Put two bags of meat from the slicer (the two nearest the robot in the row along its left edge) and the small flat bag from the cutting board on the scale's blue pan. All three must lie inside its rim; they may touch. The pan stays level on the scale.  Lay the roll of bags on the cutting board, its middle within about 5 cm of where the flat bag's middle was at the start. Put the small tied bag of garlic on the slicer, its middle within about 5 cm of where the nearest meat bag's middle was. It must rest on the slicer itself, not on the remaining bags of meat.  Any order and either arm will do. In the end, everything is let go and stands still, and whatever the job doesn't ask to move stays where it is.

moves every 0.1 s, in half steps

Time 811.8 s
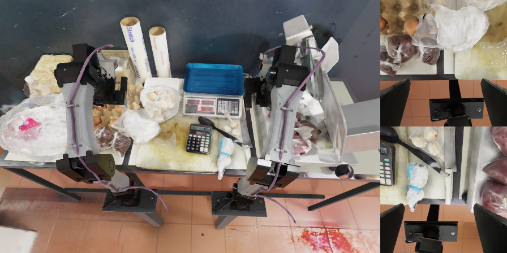C558 R562649363500588547600500500087 L425648368505587549600499491087

R513500494502516498500
R528498486505532495500
R550514475509558491500
R572526464514580488500
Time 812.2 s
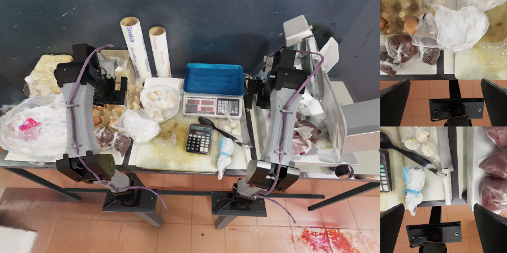C558 R566652362509588547599498485087 L425648368505587549600499491087

R584540452514594486500
R588550450514602484500
R590556450514604484500
R592556451516606484500
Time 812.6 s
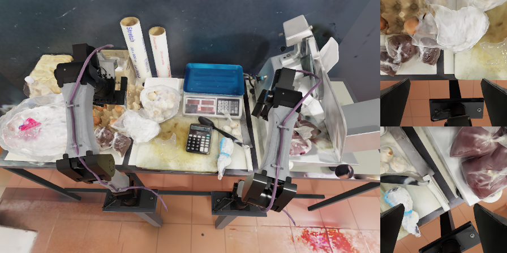C558 R578663355536584541581493442087 L425648368505587549600499491087

R594550449517608482500
R592546449519608481500
R592542449519608479500
R592538449520608477500
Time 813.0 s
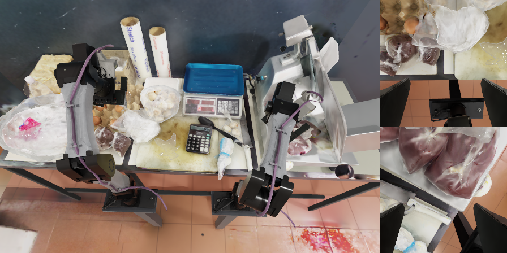C558 R590674347558579519542492409087 L425648368505587549600499491087

R581528457519594479500
R570524466515578480500
R548510479512552484500
R530500488510532487500
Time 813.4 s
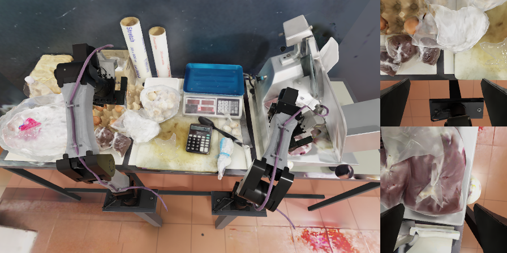C558 R597678342567575502508495400087 L425648368505587549600499491087

R519492495508518489500
R517494494503512490500
R515494494501510492500
R513496494501508494500
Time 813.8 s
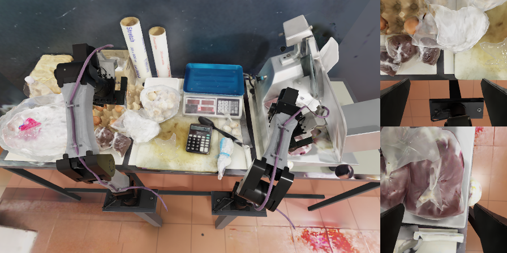C558 R598678342568573500504497400087 L425648368505587549600499491087

R511496496501506496500
R506498499
hold
hold
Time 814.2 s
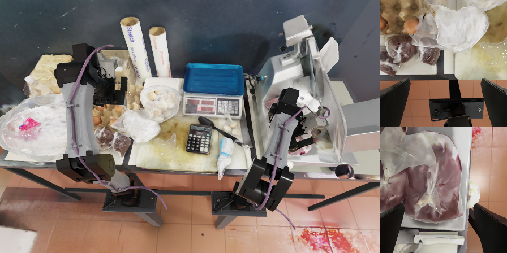C558 R599678342570572499501497400087 L425648368505587549600499491087

hold
hold
R512514502
R522528503
R525548498
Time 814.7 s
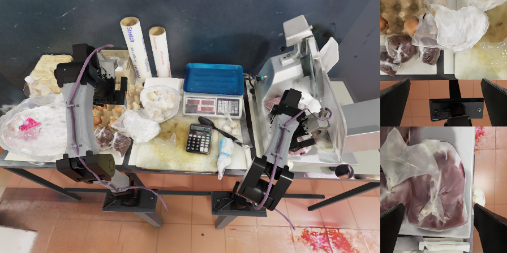C558 R603680343571570499498500400087 L425648368505587549600499491087

R523560497493496505500
R515560496491494505500
R507556495493492507500
R501548490493492507500
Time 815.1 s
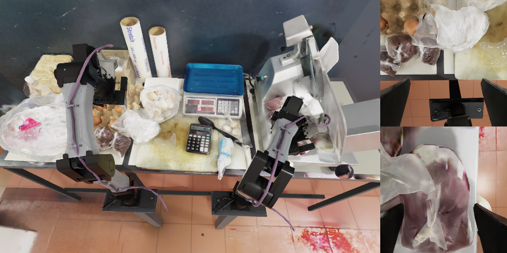C558 R607688342572570498497500400087 L425648368505587549600499491087

R498544488493492507500
R494540487493490507500
R494534489495490507500
R493520491495492505500
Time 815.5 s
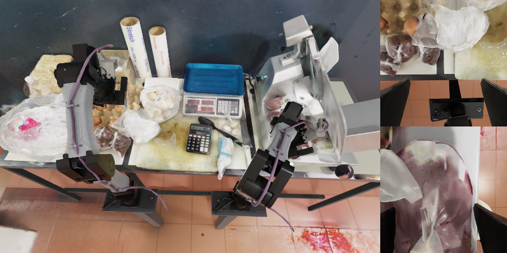C558 R608694341571570498498499400087 L425648368505587549600499491087

R493510493495494505500
R493504495495494503500
R492504497497494504500
R492504497497494504500
R492504497497494504500
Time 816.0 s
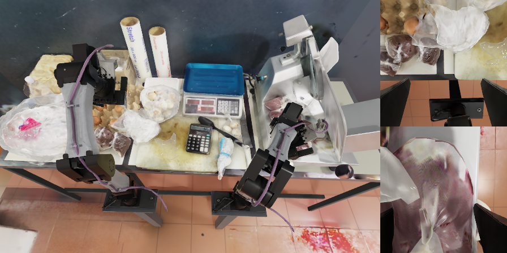C558 R607694341570571498499498400087 L425648368505587549600499491087

R492502497497494504500
R494500497
R496498497
hold
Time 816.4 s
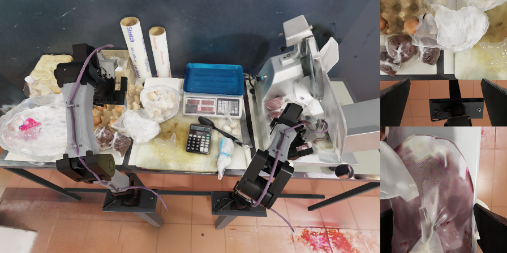C558 R607695341570572499501497400087 L425648368505587549600499491087

hold
hold
hold
hold
